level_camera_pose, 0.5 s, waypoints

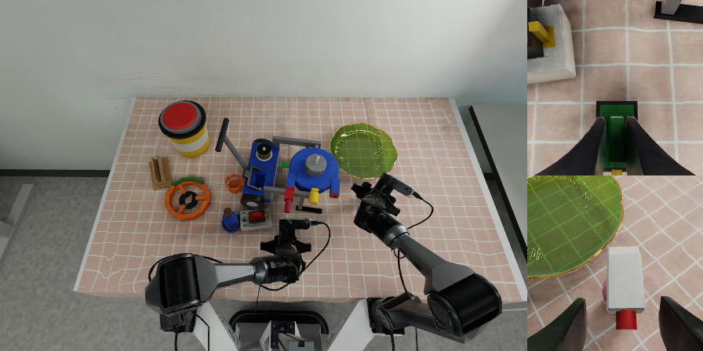R 335 817 369, 41 71 57, 80 1 -59, 50. L 48 885 241, 2 87 50, 100 0 -4, 12. Camera 947, -2 88 47, 100 2 0
R584704342541571557580501441050 L512721310502587550600500496012

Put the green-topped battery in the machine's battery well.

R584704342541571557580501441049 L512716311503587550600499497000
